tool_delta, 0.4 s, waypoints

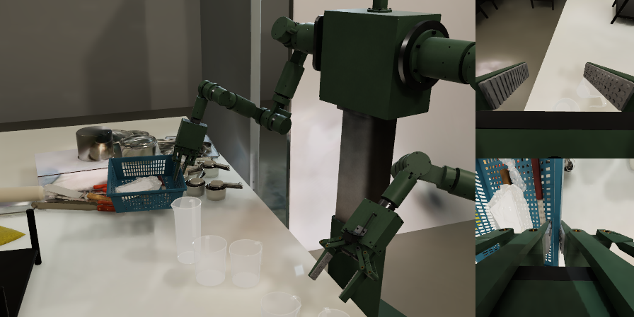R -220 694 1708, -31 95 -7, 92 32 20, 11. L 186 623 900, -62 68 -40, -53 1 85, 85. Base. Camera 862, 0 34 94, 100 0 0

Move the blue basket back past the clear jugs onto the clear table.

R480443523500502506489 L500500500500500500500 B500500500
